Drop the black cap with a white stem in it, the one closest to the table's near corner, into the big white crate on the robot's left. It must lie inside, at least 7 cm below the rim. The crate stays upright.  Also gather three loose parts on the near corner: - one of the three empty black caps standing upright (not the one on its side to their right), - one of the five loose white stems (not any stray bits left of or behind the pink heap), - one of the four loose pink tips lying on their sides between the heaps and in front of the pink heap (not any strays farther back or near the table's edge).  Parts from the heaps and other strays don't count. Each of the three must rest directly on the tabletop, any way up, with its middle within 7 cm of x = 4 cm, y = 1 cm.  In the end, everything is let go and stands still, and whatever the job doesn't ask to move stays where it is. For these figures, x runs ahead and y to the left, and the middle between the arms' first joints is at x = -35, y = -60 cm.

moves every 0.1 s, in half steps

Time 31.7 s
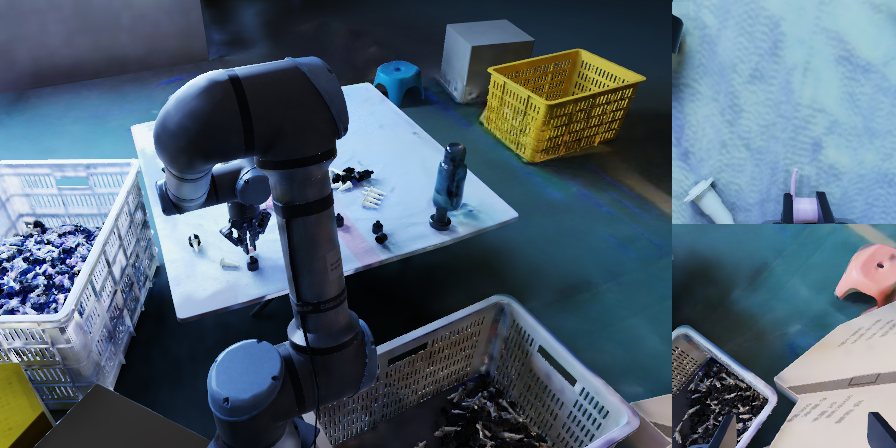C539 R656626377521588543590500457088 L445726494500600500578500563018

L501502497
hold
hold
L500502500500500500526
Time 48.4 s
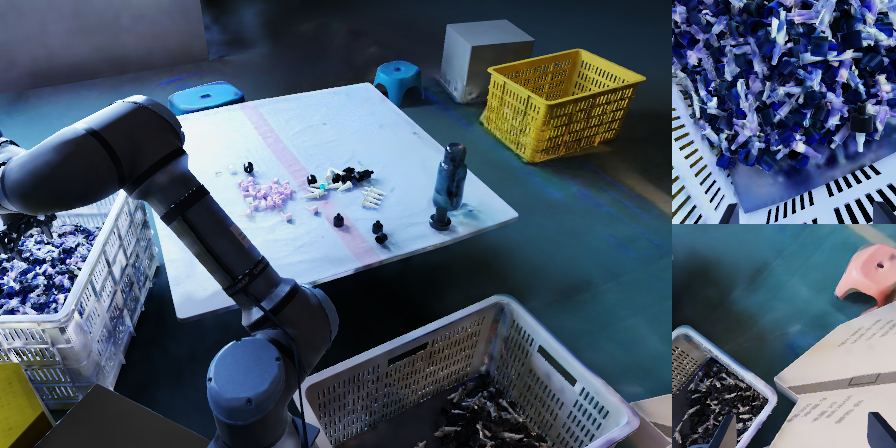C539 R656626377521588543590500457088 L316722488500600500542500591087

done
